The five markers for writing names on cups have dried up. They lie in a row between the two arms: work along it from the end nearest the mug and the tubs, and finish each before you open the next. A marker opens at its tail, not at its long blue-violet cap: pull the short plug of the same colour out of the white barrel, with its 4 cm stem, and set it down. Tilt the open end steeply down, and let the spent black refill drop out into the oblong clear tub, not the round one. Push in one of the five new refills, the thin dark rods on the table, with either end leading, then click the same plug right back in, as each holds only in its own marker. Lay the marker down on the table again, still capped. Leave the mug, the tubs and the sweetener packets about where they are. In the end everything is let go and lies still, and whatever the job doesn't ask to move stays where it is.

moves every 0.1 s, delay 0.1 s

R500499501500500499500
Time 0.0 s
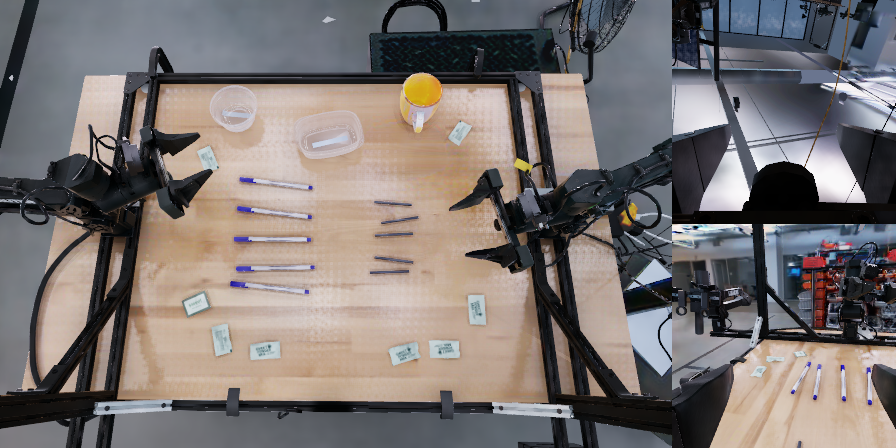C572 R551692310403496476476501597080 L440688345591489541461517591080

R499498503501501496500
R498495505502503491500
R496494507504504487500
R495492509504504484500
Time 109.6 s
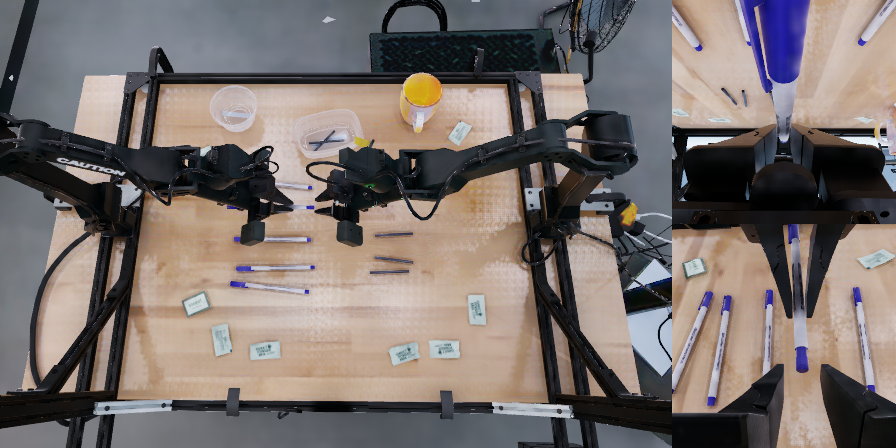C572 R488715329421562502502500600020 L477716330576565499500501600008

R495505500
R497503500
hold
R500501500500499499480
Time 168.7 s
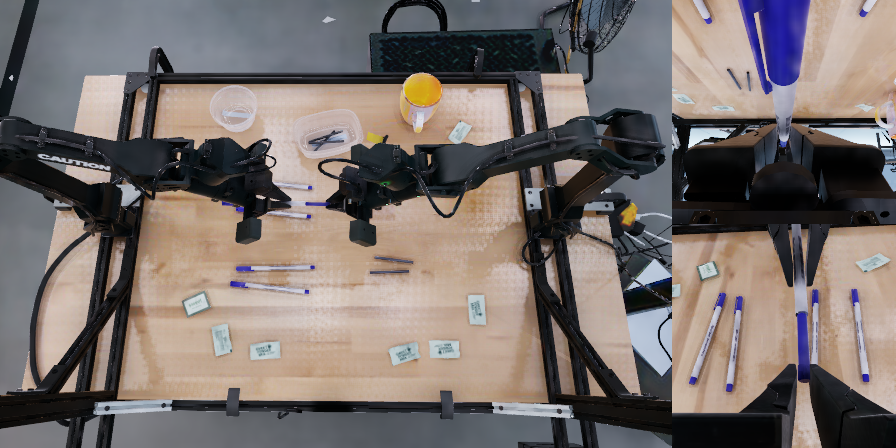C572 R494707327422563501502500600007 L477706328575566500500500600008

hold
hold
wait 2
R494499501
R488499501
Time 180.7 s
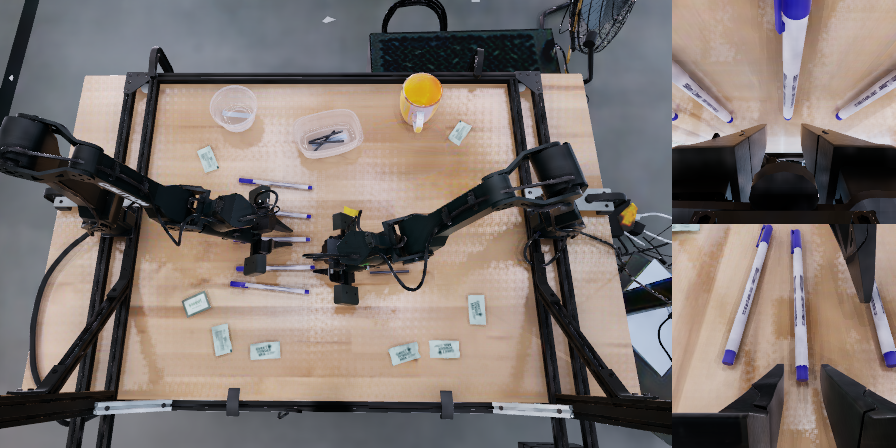C572 R487738305424564499498499600020 L475737316576566501498500600024

L501501458
L500500480
L501500497
hold
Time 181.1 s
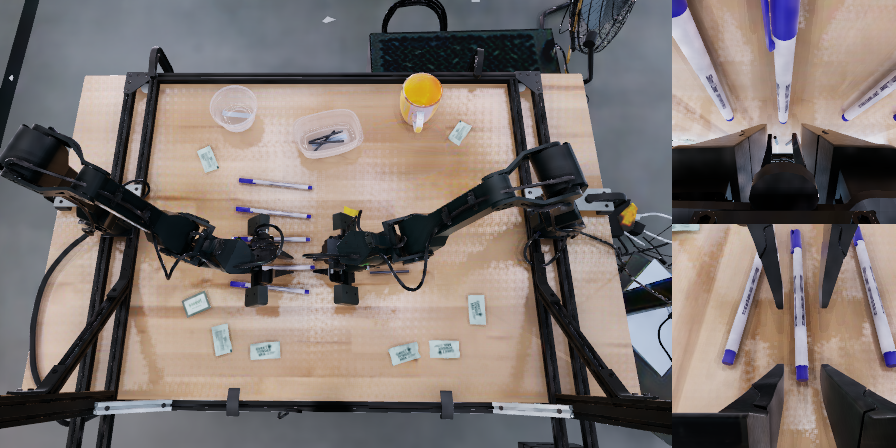C572 R487738305424564499498499600020 L476737305576565503496500600024

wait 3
R499502500 L501502500
R498504501 L501505499
R498505501 L501506499
R498505500 L501505500
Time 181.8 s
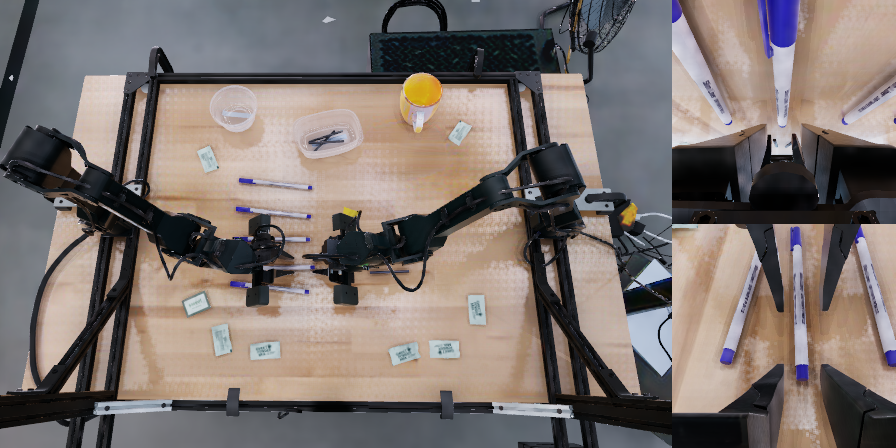C572 R487739305424565499498499600020 L476738305576565503496500600024

R498504500 L502504501
R498505500 L501505500
R498504500 L502503499
R499504500 L501504500
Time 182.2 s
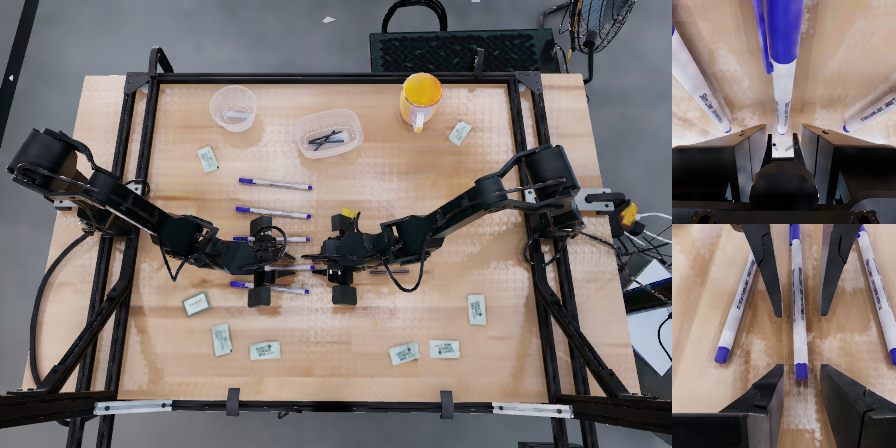C572 R486741305424564499498499600020 L477740305576565503496500600024

R500504500 L501504500
R500504500 L500504499
R500505500 L500504500
R500505500 L499505500
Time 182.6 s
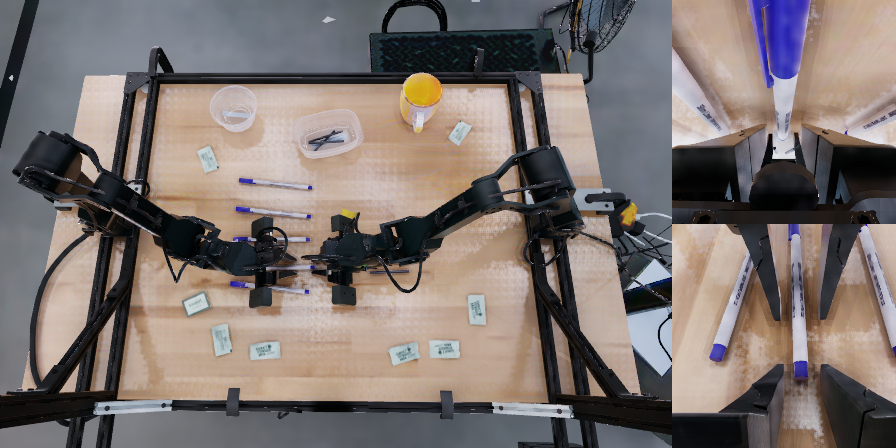C572 R486742305423564499498499600020 L477742305576565503496500600024

R499505500 L500504500
R500505500 L500504500
R501503499 L499503500
R501503500 L499503500
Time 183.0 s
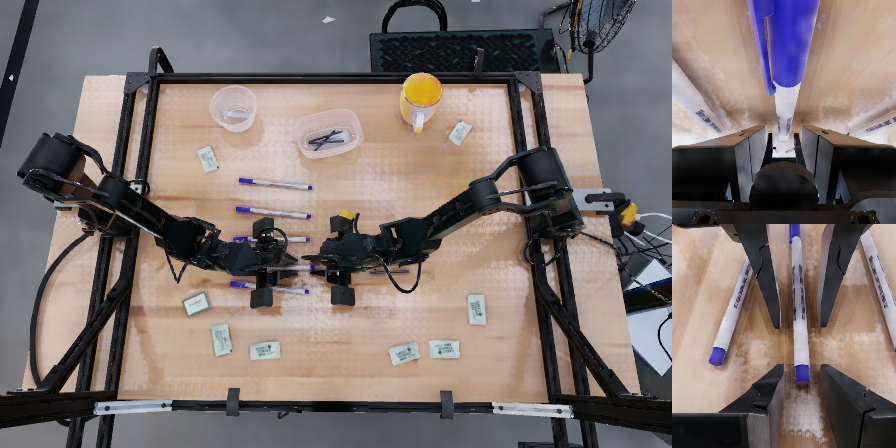C572 R485742305422563499498500600020 L478742305577564503496500600024

R501503500 L499502500
R502504500 L498502501
R502504500 L498503501
R501503500 L498503500
R501502500 L498502501
L499502501
L498502500
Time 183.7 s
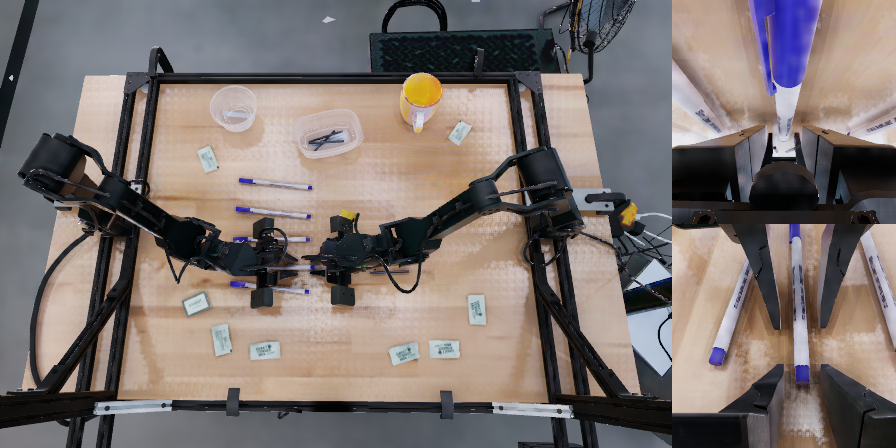C572 R485742305422563499498500600020 L478742305577564503496500600024

hold
R501501500 L499501501
R502501501
R503502501500499499480 L499501501500500500476
R502502501500499499480 L500501501500500500476
R501501501500500500490 L500500501500500500487
R501501500500500500494 L500500500500500500493
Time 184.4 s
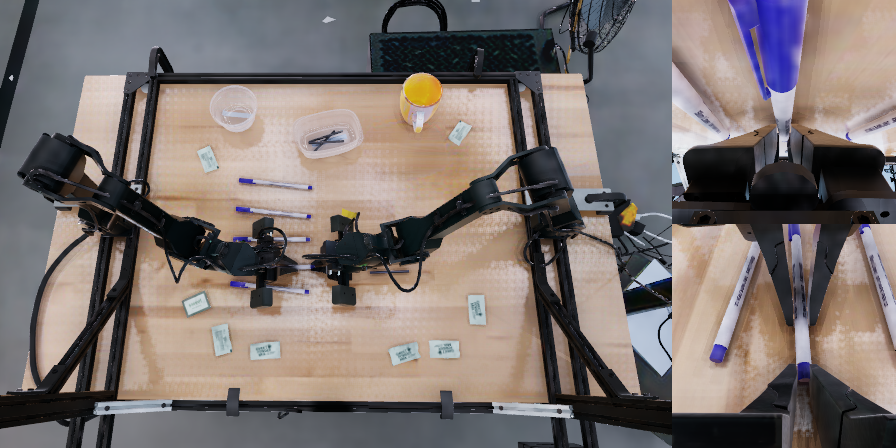C572 R486742305423563498497500600007 L478742305577564503496500600008

R501502500500500500494 L500500500500500500493
R501502500500500499494 L500501500500500500493
hold
hold
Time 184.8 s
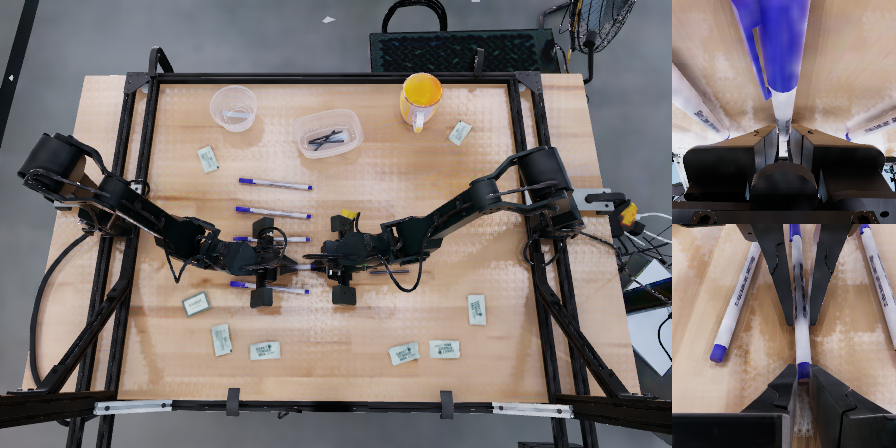C572 R486742305422563498497500600007 L478742305577564503496501600008

R506500501 L495500499
R511499501 L491500500
R515501500 L489500500
R512499500 L491498499
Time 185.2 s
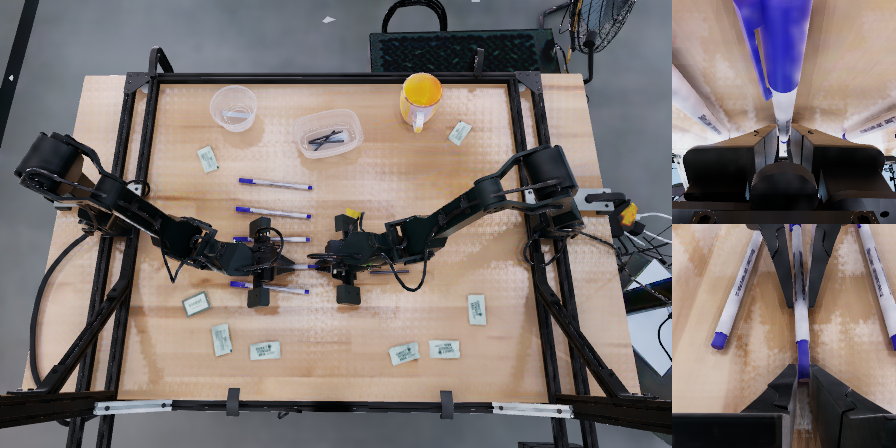C572 R489742305423564498497500600007 L475742305577564503496500600008

R511500500 L491499500
R509500501 L493499499
R505500500 L497499500
hold
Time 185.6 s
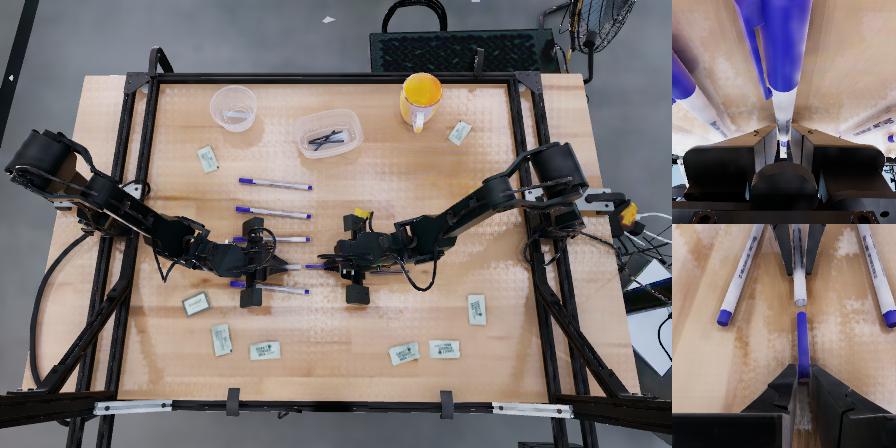C572 R493742306423564498497500600007 L472742305577564504496500600008

R500500500500500501515
R500500500500500501515
R500500501500500500512
hold
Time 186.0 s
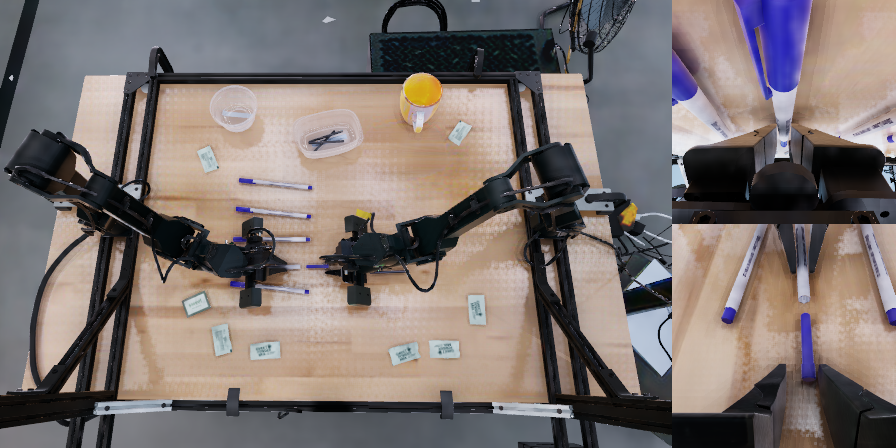C572 R493742305423563497496500600019 L472742305577564503496500600008

hold
hold
hold
R500496500 L500494500
R500491499 L499489500
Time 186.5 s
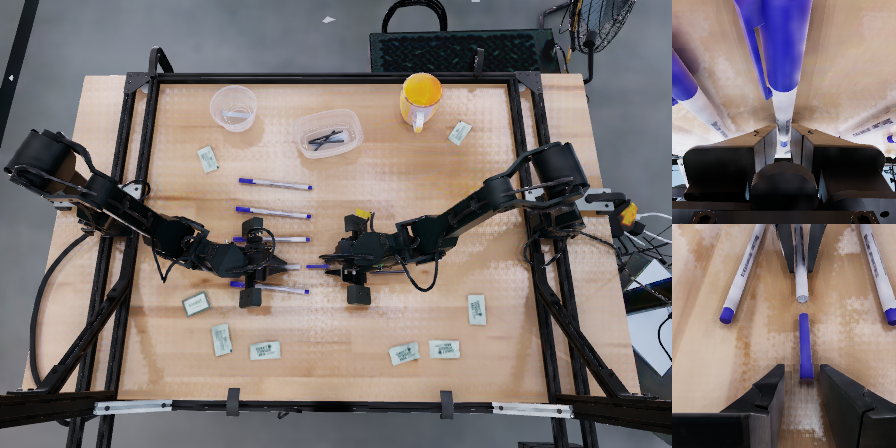C572 R493742305423564497497500600020 L472742305576565503496500600008

R500488499 L500484499
R499486499 L503481499
R498484499 L503482499
R498486498 L502484500
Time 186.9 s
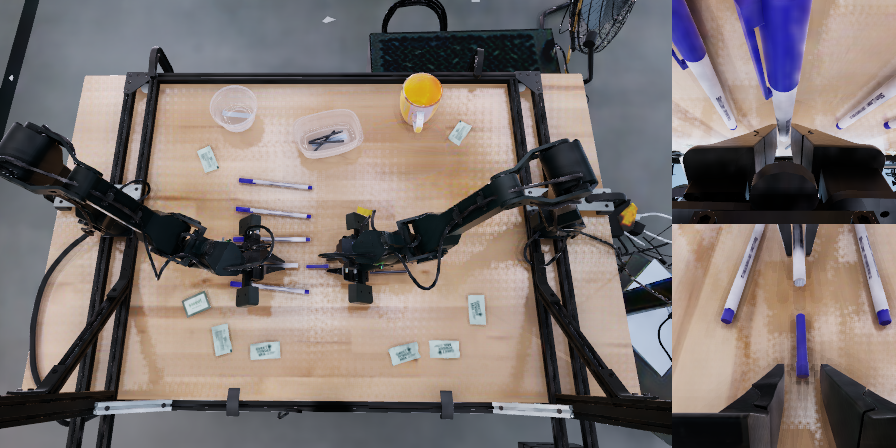C572 R494740306424565498497500600020 L471737305575566503496499600008

R497490500 L502490500
R498495500 L502495499
R498496499 L502496499
R498496499 L501497499
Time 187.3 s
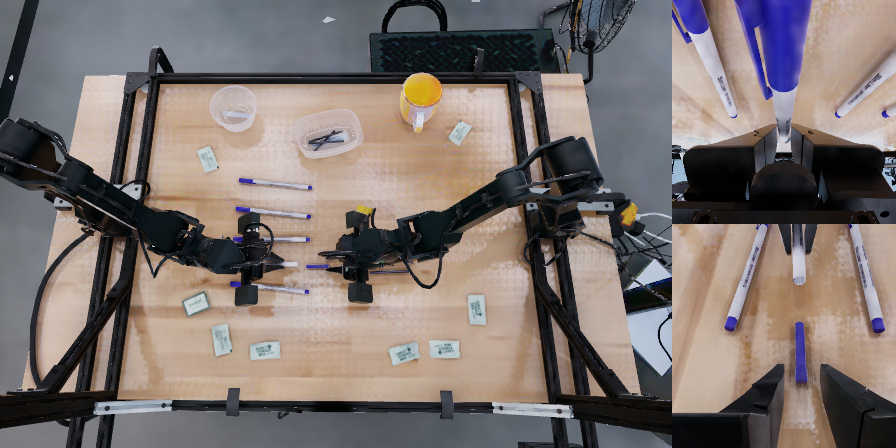C572 R494738306424565498497500600020 L471735305575566503496500600008

R498496499 L502497500
R498495499 L502497500
R499497499 L501497500
R498497499
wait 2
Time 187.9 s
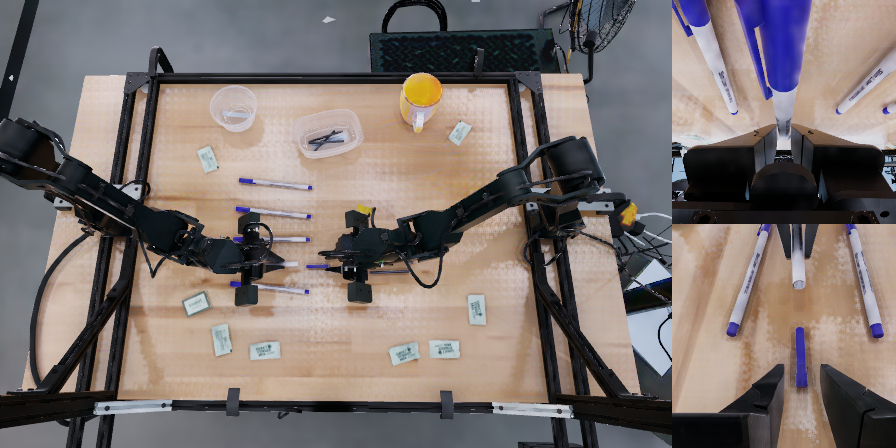C572 R493737306423564498497500600020 L472734305576565503496500600008

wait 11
L504500507503498501493
L514499526510493502493
L525494551519486503493
L529490574527480506493
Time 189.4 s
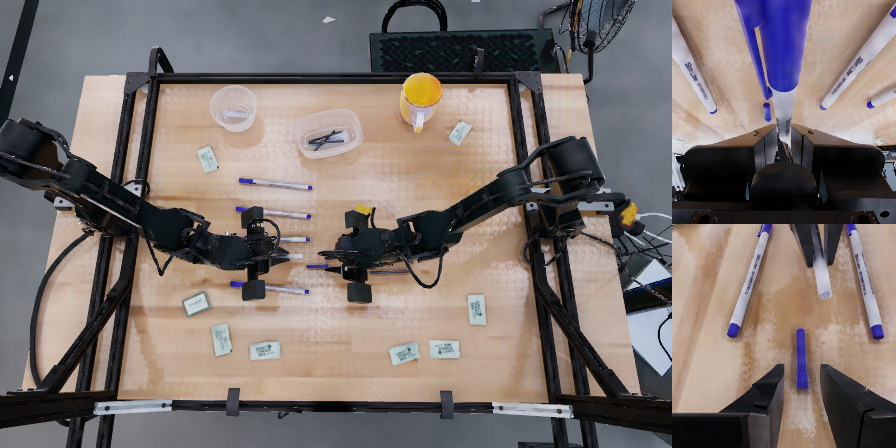C572 R493737306423564498497500600020 L477733315573565518487487598008

L524488591532477510493
L516484599534475514493
L505482597532476518493
L498481585527479519493
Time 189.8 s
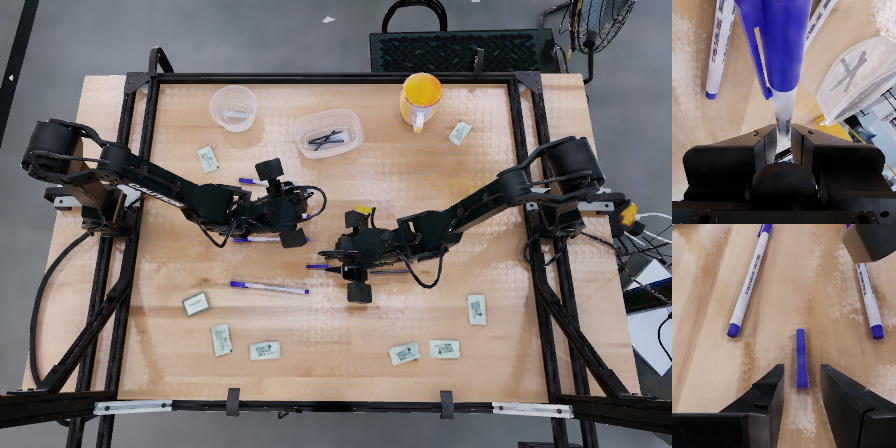C572 R493737306423564498497500600020 L483727353547557567466442574008

L492484567520483517493
L493490541512489511493
L497495516505496505493
L500499503
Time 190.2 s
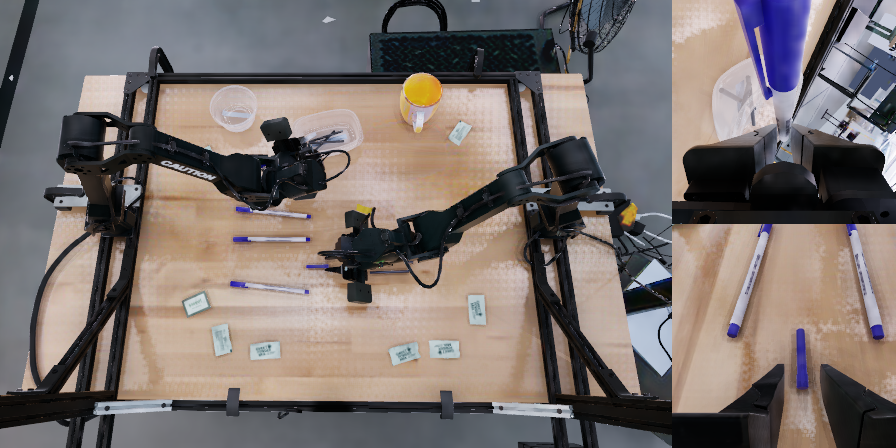C572 R493737306423564498497500600020 L480723371526549583467424556008

hold
hold
hold
hold
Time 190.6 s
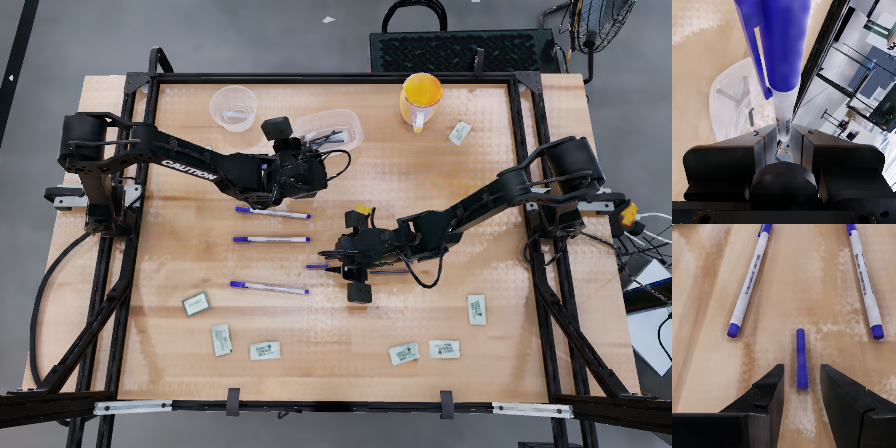C572 R493737306423564498497500600020 L480723371526549583468423556008

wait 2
L501500500500500502493
L503498501501502508493
L505497502503505516493
L506495502505509524493
L506493503506511530493
